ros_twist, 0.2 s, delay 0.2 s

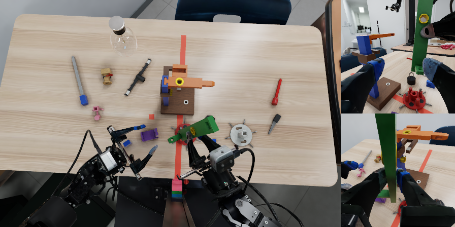R 217 -32 217, 85 50 -16, 47 -86 -19, 12. L 204 78 185, 54 -79 28, -81 -59 -8, 57. Camera 143 19 762, 22 1 -98, 6 -100 0

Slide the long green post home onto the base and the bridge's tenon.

right_twist: {linear: {x: 0.148, y: -0.179, z: -0.093}, angular: {x: -0.22, y: 0.09, z: -0.57}}
right_gripper: {position: 0.000}
left_twist: {linear: {x: 0.124, y: 0.204, z: 0.075}, angular: {x: 0.21, y: 0.39, z: 0.48}}
left_gripper: {position: 0.087}
